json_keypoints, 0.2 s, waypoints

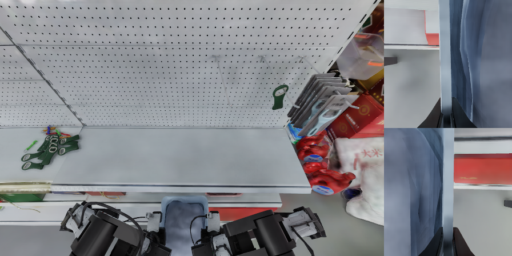R -4 -84 -170, 45 11 -89, 5 -99 -10, 8. L -19 152 -170, 37 -12 -92, 4 -99 15, 6. Camera -90 -6 726, 62 1 -79, 2 -100 0
{"right": {"points": [-57.7, -96.5, -63.3, -4.2, -69.6, -168.2, -2.9, -97.5, -170.9]}, "left": {"points": [-63.3, 166.5, -59.9, -18.1, 138.8, -168.4, -19.2, 164.8, -172.3]}}

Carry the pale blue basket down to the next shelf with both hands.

{"right": {"points": [-36.3, -65.8, -92.0, 20.0, -43.5, -196.1, 19.9, -63.3, -198.5]}, "left": {"points": [-35.2, 200.8, -91.5, 21.2, 176.3, -195.1, 21.1, 196.1, -197.9]}}
